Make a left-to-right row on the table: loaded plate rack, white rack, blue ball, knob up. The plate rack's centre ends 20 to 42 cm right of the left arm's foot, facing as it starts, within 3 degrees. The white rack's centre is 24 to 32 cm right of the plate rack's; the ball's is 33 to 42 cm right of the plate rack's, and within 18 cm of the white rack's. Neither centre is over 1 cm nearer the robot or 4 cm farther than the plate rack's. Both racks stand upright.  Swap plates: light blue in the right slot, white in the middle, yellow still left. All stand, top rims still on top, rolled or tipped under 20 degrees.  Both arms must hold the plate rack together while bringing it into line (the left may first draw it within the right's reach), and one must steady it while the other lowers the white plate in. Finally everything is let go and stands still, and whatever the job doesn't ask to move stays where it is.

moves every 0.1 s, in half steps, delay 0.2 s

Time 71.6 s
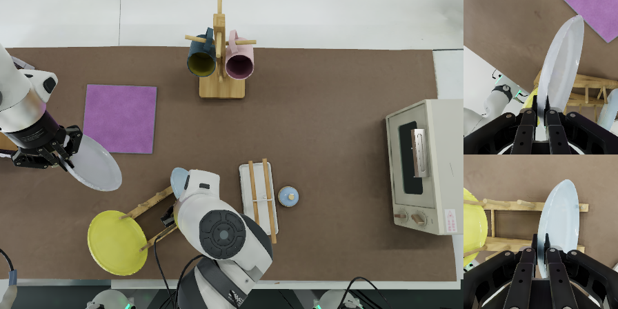C584 R467679240464593509578524558010e580588162 L408649261496589455578531554010e396592177

hold
R504500498
R504500498
R504500498
R504500498
R504500498
R504500498
R504500498
R504500498
R504500498
R504500498
R504500498
R504500498
R504500498
R504500498
R504500498500500498540
R504500498500500498540
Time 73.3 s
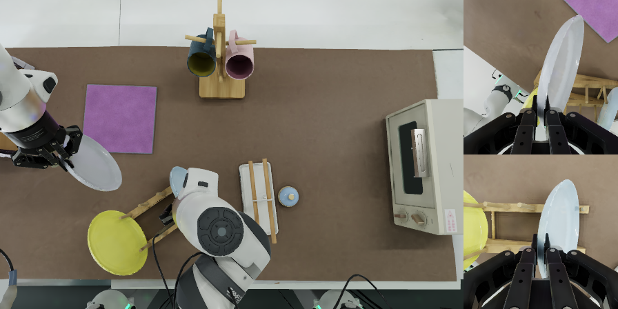C584 R466679240464593509578525557010e579588163 L408649261496589455578531554010e396592177

R504498498500500498540
R502496500502502500534
R500494502502502502521
R498494502502502502509
R498496502
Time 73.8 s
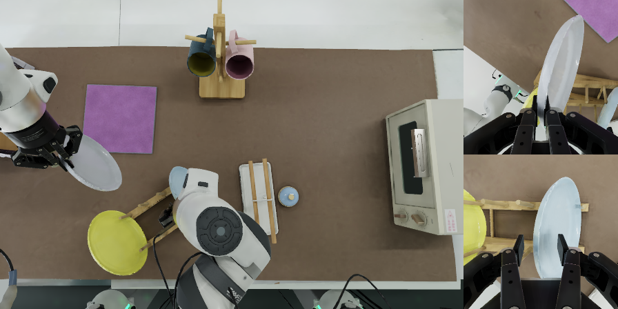C584 R467680240465593508578524558051e579588163 L408649261496589455578531554010e396592177

hold
hold
hold
hold
hold
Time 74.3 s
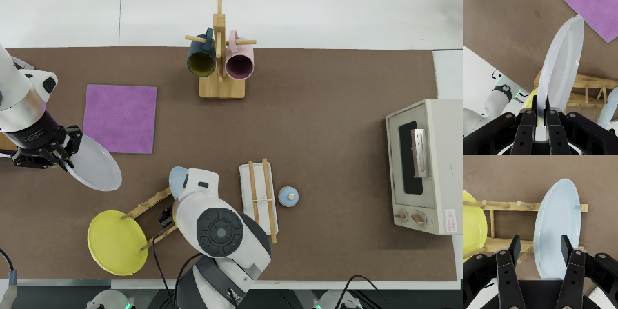C584 R467679240465593509578524557056e579588163 L408649261496589455578531554010e396592177

hold
R500482498
R500460496
R500430496498502500500
R500408494496504498500
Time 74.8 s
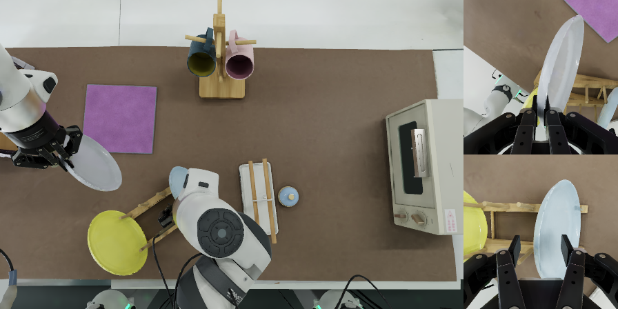C584 R467678240464593510578524557056e580588162 L408649261496589455578531554010e396592177

R500398494494504498500
R508400496488516496480
R516408498482528496480
R522446499476538497480
R526478501474542497500
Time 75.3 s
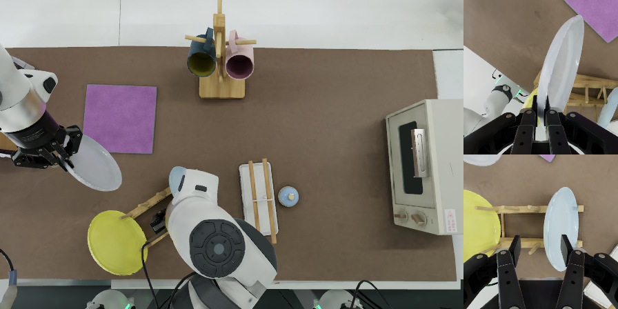C584 R467663240466593511582524552047e581586158 L408649261496589455578531554010e396592177

R528510503474544497500
R528526501472544497500
R528532501472546497500
R528538499470546497500
R526540497470546497500
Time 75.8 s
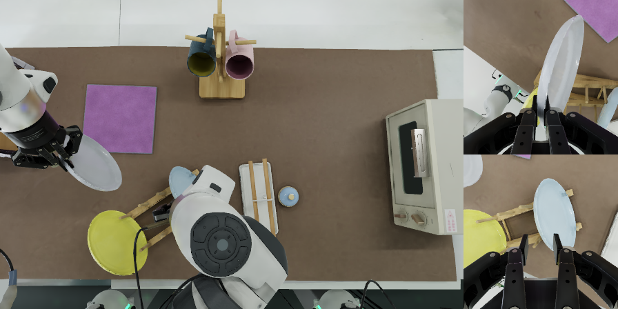C584 R473660241471595508594527523035e582586157 L408649261496589455578531554010e396592177

R526540497470546497500
R524540497470544499500
R522540499470544499500
R522540499468546501500
R520538500468546501500
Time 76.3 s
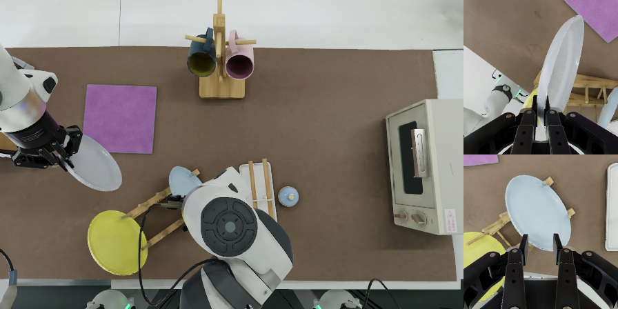C584 R479666241476597504596524489035e583586158 L408649261496589455578531554010e396592177

R520538498468546501500 L516496486
R520538498468546501500 L529494471
R516536498470540501500 L549488451
R514532498472536501500 L562486433
R510528496474532501500 L572482416502502500490
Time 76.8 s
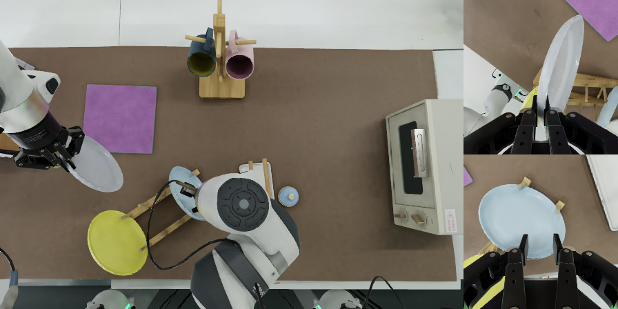C584 R485673242478597497588519457035e583586159 L410649260495589454578532554010e397591176

R508530496476530503500 L574480408
R508534496476530503500 L572480406
R508538496478530503500 L570484408
R502532498482522502500 L552490429
R500544500482522504500 L552494431
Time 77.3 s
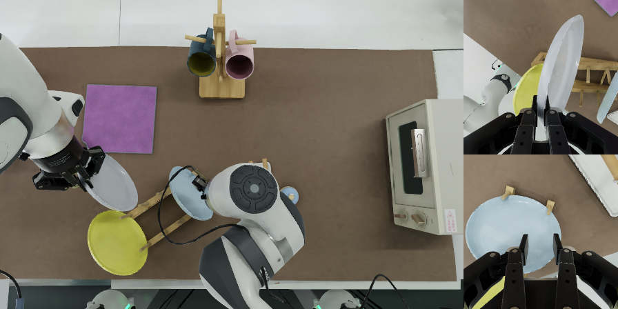C584 R489678242478597491577512437035e583587161 L423646248493588454579534552010e399588168

R500558500482524504500 L556494433
R502574502480526504500 L566494426504500496490
R498564504484520504500 L555496439
R494572504486516504500 L555502439
R492580504486516506500 L555506437504500496490
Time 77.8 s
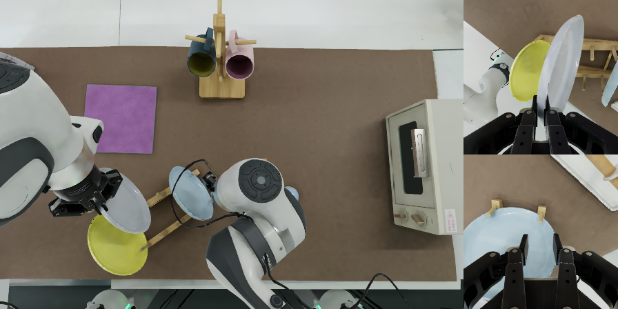C584 R493687241478597487566505425035e583587163 L433643237492588453579534551010e401585159

R492592502486516506500 L560512433504498494490
R492574502488512506500 L549512445504498494490
R490572502490508506500 L533520461504498496490
R486564502492506506500 L517526476504498496490
R484560500492504506500 L512528484504498494490
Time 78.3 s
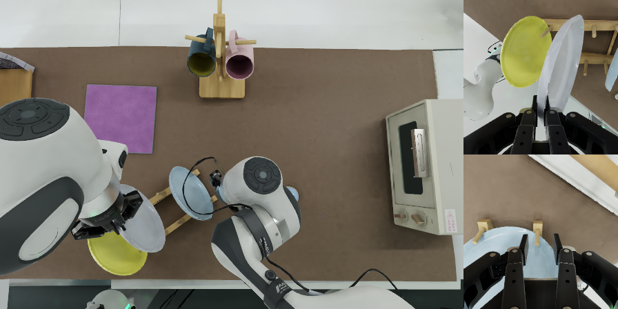C584 R495701241478596485559501419035e582590168 L442644227491588453579535550010e402584153

R484556500492504506500 L510528488504498494490
R484550500494502506500 L512524488504498494490
R482536500494502506500 L512516488504498494490
R484530500494502506500 L512508488504498494490
R482526500496500506500 L510502488504498492490
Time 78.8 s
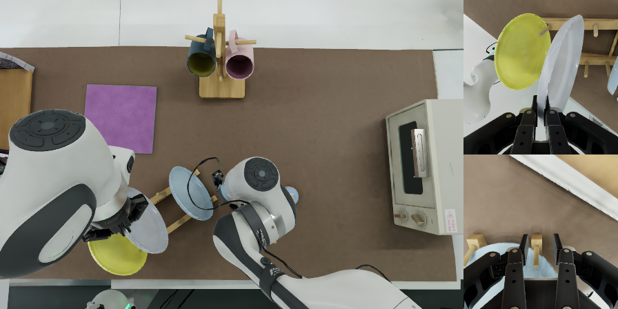C584 R495710242477596484557500418035e580592172 L443648226490588453579536550010e403584151

R482526500496500506500 L510500488506498492490
R482528500496500506500 L510500488506498494490
R482528500496500506500 L508500490506498494490
R482530500494500506500 L506500490504498494490
R482524500494498506500 L502500492
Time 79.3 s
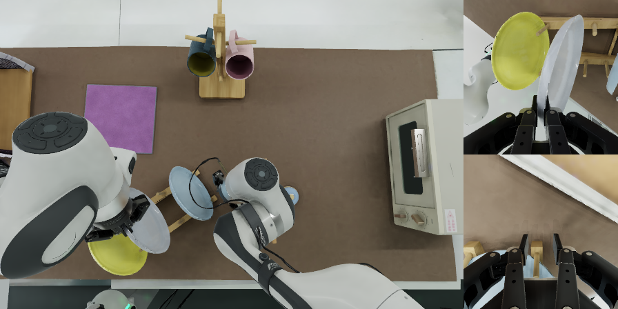C584 R495714242477596484556500417035e580593174 L444649225491588454579534551010e402584150

R482518500496498506500
R482512500496498506500
R482508500496498506500
R482508500496498506500 L502502504
R482508500496498506500 L502500504
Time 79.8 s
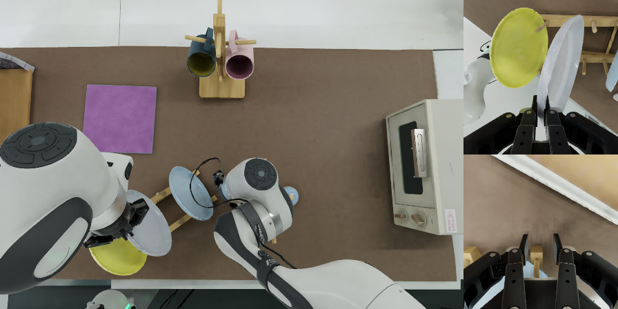C584 R495716242477596484556500417035e579593176 L444649224494589455579532553010e402583147

R484508500496498506500 L502500504
R486506502 L502500504
R490502504 L502500504
R492500504 L502500504
R496498504 L502500504
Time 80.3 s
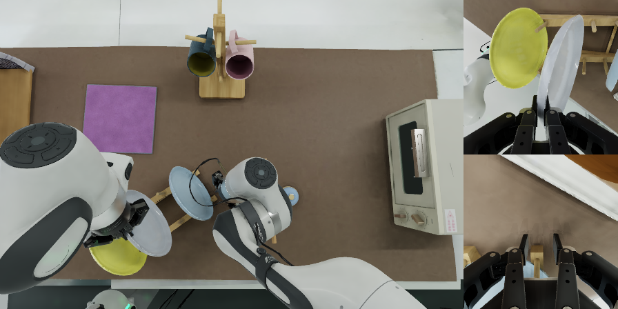C584 R494717241475595482556499417035e579594176 L444649224494589455579532552010e402583147

L502500504
L502500504
R502498498 L502500504
R502498496 L502500504
R502498496 L502498504
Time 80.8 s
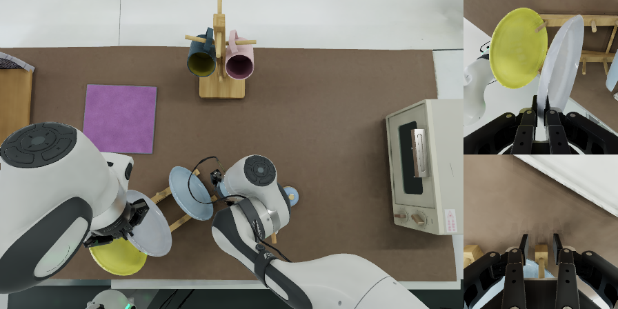C584 R493718242474595482557500418035e578595177 L444649224494589455579532552010e402583147

R502498496 L502496504
R502498496 L502496504
R502498496 L502496502
R502498496
R504498496
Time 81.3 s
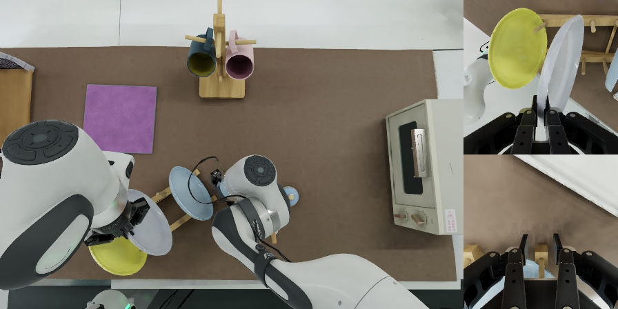C584 R493718242474595482557500418035e578595177 L444649224494589455580532552010e402583147

R502498498
R502498498
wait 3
R504498500
R504498500
hold
hold
R496498494
R488498490
R480498484
R474500483
R480500486
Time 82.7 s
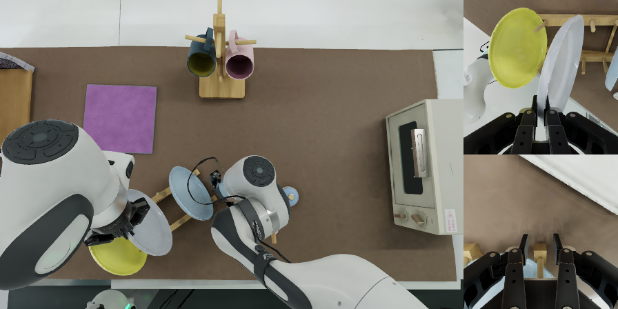C584 R492717241474595482557500418035e578595177 L444649224494589455580532552010e402583148

R486502492
R490502496
R492502500
R492502500502504498464
R494502500502504498464
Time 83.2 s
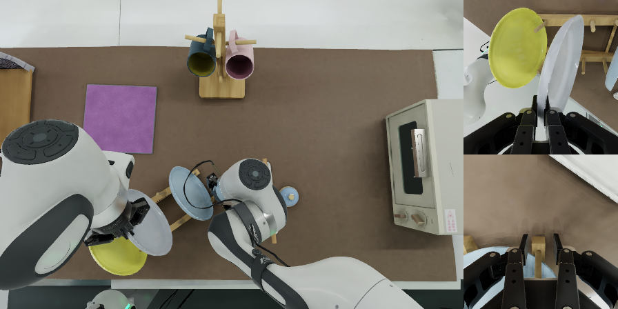C584 R490717239474595481558500419035e578595177 L444649224494589455580532552010e402583148

R496502502502502498466
R500504504502502498482
R502504506502500498482
R502504506502500498482
R502504506
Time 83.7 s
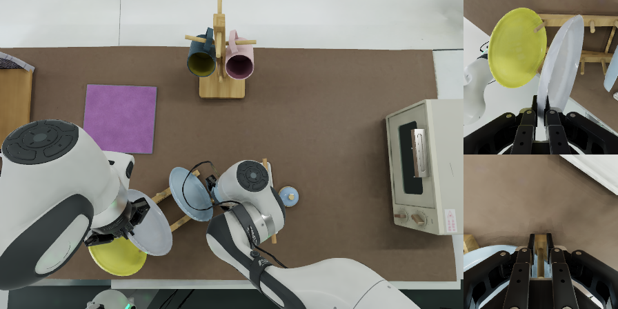C584 R489717238474595481557499418018e577595177 L444649224494589455579532552010e402583148

R502504506
R502504506
R502504506
R502504506 L500520502
R502504506 L500542504
